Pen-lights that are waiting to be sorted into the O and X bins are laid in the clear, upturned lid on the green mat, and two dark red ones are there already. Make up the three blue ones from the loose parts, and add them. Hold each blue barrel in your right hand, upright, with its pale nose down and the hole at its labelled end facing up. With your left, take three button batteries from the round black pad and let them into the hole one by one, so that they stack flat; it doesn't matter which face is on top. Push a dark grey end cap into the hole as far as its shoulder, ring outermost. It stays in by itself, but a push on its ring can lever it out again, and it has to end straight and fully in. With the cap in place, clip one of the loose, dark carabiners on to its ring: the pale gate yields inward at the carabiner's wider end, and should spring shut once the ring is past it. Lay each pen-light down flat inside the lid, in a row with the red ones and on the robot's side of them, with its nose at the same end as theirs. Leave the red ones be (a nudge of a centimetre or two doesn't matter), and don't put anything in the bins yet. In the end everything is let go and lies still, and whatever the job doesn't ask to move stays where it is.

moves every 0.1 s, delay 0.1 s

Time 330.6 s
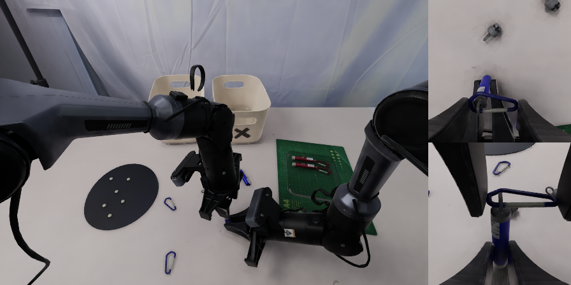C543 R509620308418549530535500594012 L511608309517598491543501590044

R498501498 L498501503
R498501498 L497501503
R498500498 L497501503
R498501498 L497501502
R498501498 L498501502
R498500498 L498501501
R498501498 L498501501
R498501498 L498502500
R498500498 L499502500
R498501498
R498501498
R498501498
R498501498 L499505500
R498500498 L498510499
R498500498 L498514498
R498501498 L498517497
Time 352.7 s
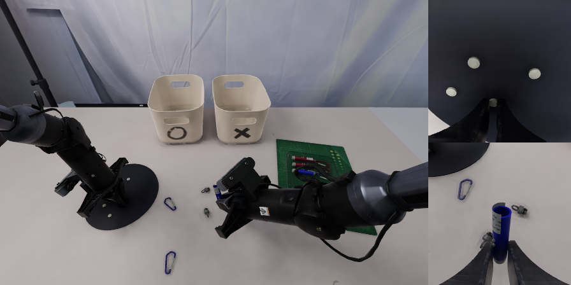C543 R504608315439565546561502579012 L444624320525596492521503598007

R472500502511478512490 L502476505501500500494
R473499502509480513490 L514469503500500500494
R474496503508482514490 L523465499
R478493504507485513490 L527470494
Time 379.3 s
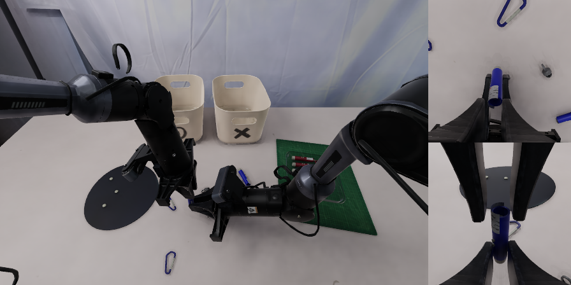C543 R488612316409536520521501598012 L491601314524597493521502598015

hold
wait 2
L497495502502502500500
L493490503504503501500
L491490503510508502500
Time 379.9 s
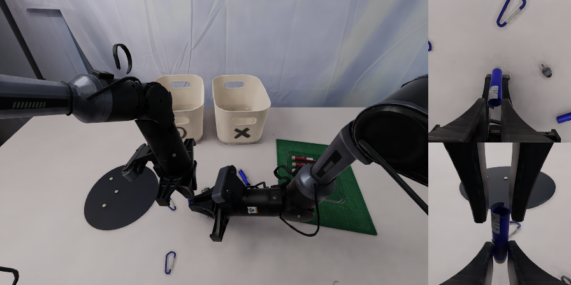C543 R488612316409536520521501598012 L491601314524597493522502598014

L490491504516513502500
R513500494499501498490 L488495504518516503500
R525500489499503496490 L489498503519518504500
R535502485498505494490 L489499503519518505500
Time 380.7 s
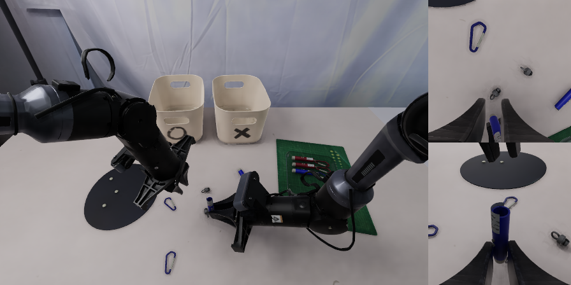C543 R501611310413543525528502596012 L485599316520596519552473581014

R523522491499505493490 L492498504518520505500
R516523494499504494490 L493498504518521505500
R513523495499503496490 L494498504517521506500
R508519496499502498490 L495499504517521506500
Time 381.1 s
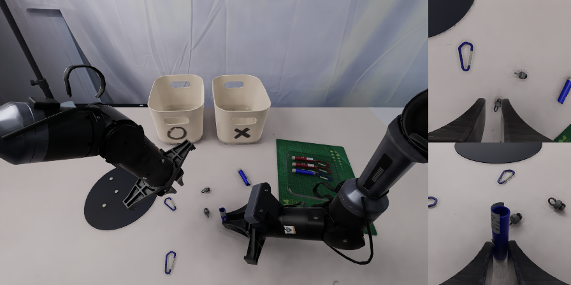C543 R508617307418550528532500595012 L481600317521593532569463562014

R505516497 L497500505517521506500
R503511498 L498501505517522506500
R502508498 L500501505516522506500
R503508497 L501501504516522506500
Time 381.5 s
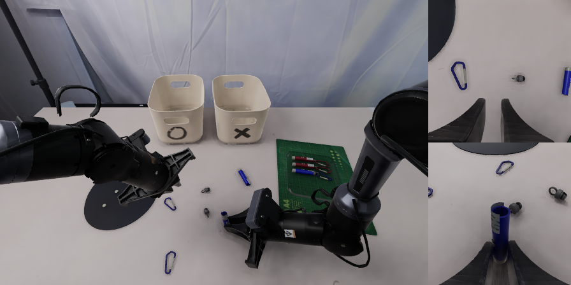C543 R509620307418549529533500594012 L480601318523588542583460538014

R503508497 L502501504515522506500
R504508497 L503502504515523507500
R504508497 L504503505515523507500
R503507497 L505505505514523507500
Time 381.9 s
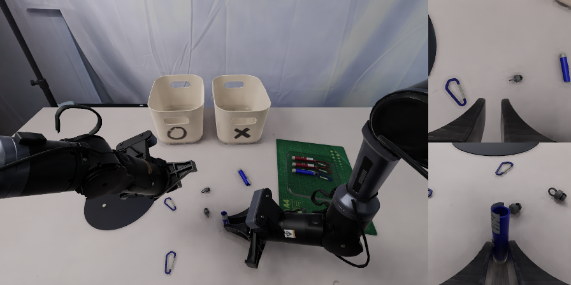C543 R509620307418548529533500594012 L480603320528583548592462511014

R503507497498501498490 L505506505514523507500
R503506498 L504508505513523507500
R503506498 L504509505513523506500
R503506497499500497490 L505509504512523506500
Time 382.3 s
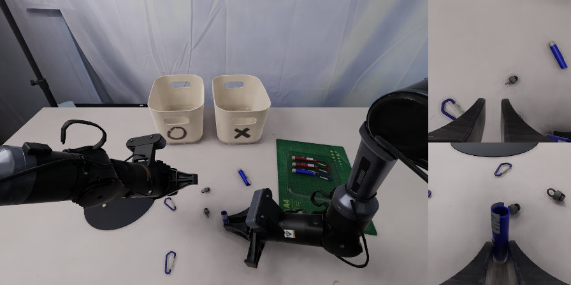C543 R509620308417548530534500594012 L481605322535578552594469483014

R503505497 L506509504512524505500
R502506497498500497490 L506509503512524505500
R503506497498500498490 L506509503511524504500
R503506497498500498490 L507509502511524504500
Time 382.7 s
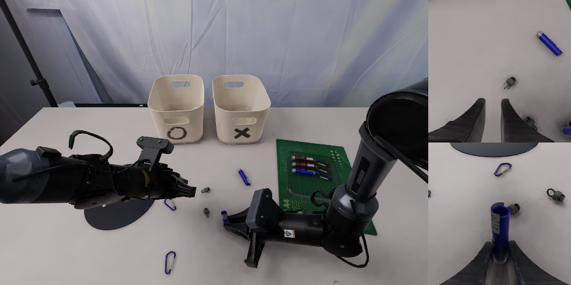C543 R509620308417548530534499594012 L482608325544573552587478456014

R502505497498500497490 L507510502511524503500
R502505497498500498490 L507510501511525502500
R502505497 L507510501511525501500
R502504497 L508510501511525500500
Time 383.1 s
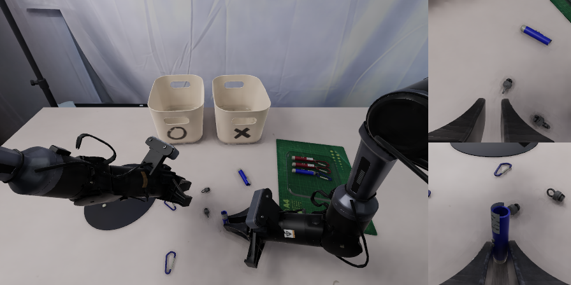C543 R509620308417548530534499594012 L484611327555569547574487434014

R502505497 L509509502511525499500
R502505497 L509507503511525497500
R502504498 L509507502511525495500
R502504498 L507508500507518496500
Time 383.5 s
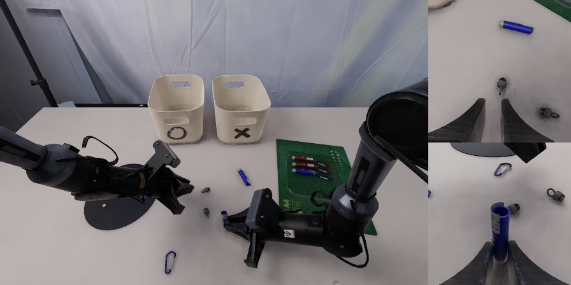C543 R509620308417548530534499594012 L486615329567564538553495415014

R502504498 L505509499504511497500
R502504498 L503508499502505498500
R502504498 L503508499502503498500
R502504498 L502506500502502498500
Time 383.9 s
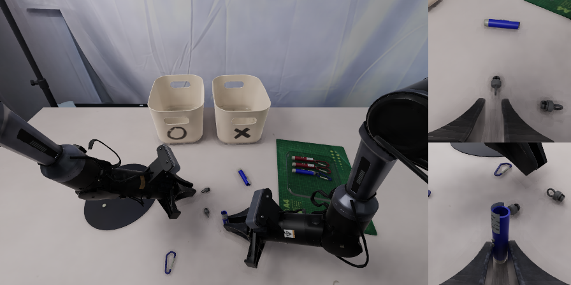C543 R509620308417548530534499594012 L488619329573561532542498409014

R502504498 L502506501
R502504498 L502506501
R502504498 L501504501
R502504498
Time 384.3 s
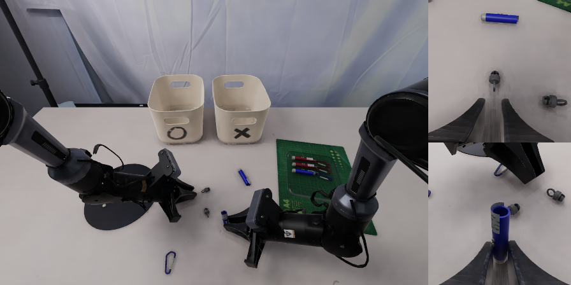C543 R509620308417548530534499594012 L488622329573560532541498409014

R502504498 L502498501
R502504498 L502497501
R502504498 L501497501
R502504498 L501498500
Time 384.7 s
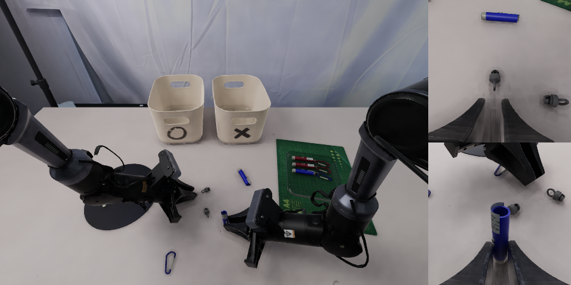C543 R509620308417548530534499594012 L488623329574560532541498409014

R502504498
R502504498
R502504498
R502504498
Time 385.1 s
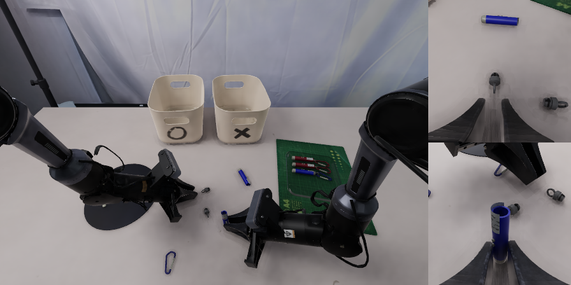C543 R509620308417548530534499594012 L488622329574559532541498409014

R502504498 L505504502
R502504498 L510508505
R502504498 L513510507
R502504498 L515510506
R502504498 L514508504
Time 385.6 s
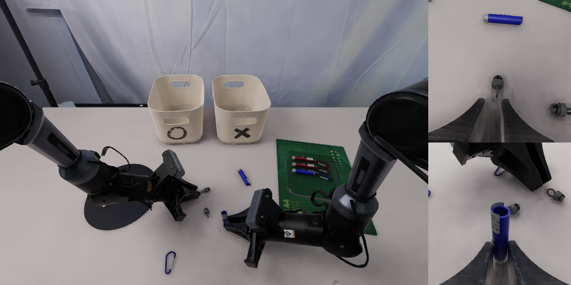C543 R509620308417548530534499594012 L491625331574559533542498409014

R502504498 L512506503
R502504498 L507504502
R502504498 L504503500
R502504498 L501503499
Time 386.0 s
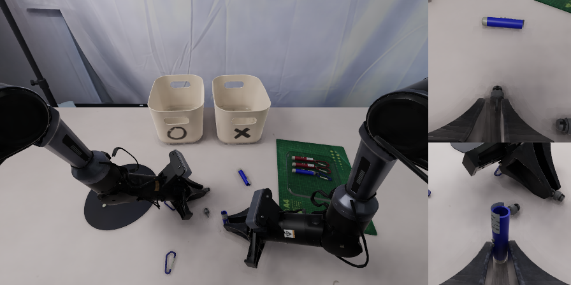C543 R509620308417548530534499594012 L494626333575558533542498409014

R502504498 L501503498
R502504498 L501503498499501502486
R502504498 L501503498499501502486
R502504498 L500503498
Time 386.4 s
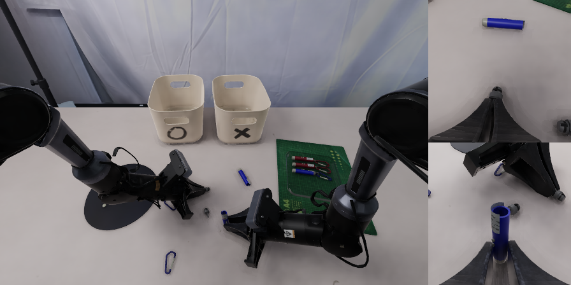C543 R509620308417548530534499594012 L494626333575558533542498409003

R502504498 L500503498
R502504498 L499503498
R502504498 L499503498
R502504498 L499503498
